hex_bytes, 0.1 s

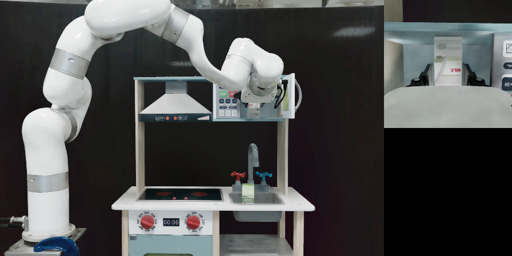R 207 -39 1162, 3 29 96, -100 1 3, 45. Camera 269, 0 4 100, 100 1 0

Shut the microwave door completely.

81B8117827EE8008007C6
